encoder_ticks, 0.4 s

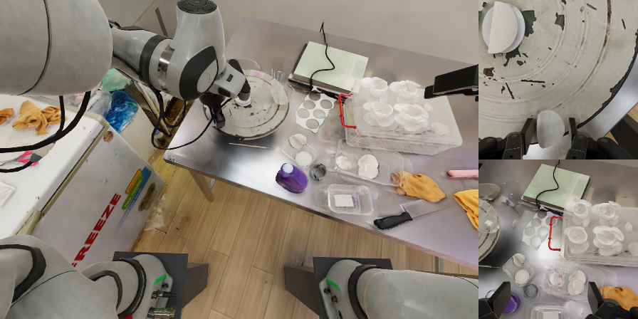R joints -6 -63 -6 -158 1 124 -9, 350 -365 398, 49 1 -87, -3 -100 -4, 89. L joints -33 5 9 -133 1 139 44, 476 102 133, 2 1 -100, -93 -36 -2, 45. Camera 74 9 701, 42 2 -91, 3 -100 -1
1975,1329,1975,245,2057,3455,1949,89,1677,2108,2156,530,2061,3628,2553,45

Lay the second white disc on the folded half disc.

1975,1329,1975,245,2057,3455,1949,89,1676,2105,2156,528,2060,3628,2553,5
